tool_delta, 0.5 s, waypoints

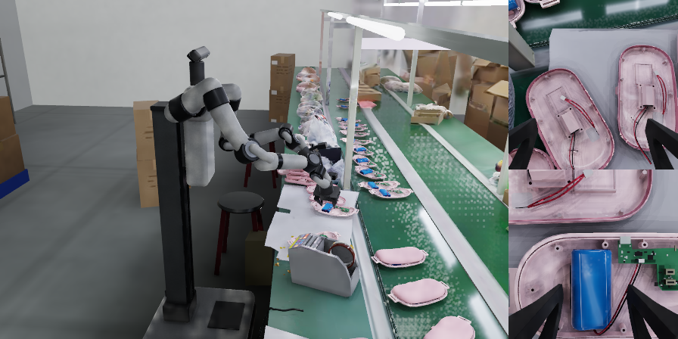R 319 804 1763, 18 90 39, 91 -1 -41, 53. L 307 726 1968, 64 74 -21, -32 0 -95, 89. Base. Camera 842, 0 34 94, 100 0 0

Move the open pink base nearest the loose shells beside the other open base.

R500499502500500500458 B500500500
